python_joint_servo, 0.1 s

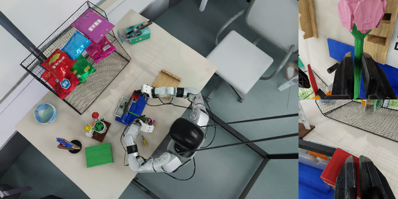R joints -42 -48 35 3 57 16 2, 400 -85 104, 79 53 -30, 55 -83 0, 7. L joints -54 44 -40 2 24 -37 -59, 273 5 70, 13 -63 -77, -18 75 -64, 9. Camera 93 189 1331, 17 -23 -96, -80 -60 0
right.servo_j([-0.729, -0.844, 0.615, 0.046, 0.995, 0.283, 0.041])
right.gripper.move(0.007)
left.servo_j([-0.948, 0.765, -0.705, 0.044, 0.422, -0.653, -1.037])
left.gripper.move(0.009)

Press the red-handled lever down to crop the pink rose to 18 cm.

right.servo_j([-0.753, -0.867, 0.601, 0.002, 1.036, 0.347, 0.018])
left.servo_j([-0.949, 0.764, -0.705, 0.045, 0.420, -0.653, -1.038])
left.gripper.move(0.000)
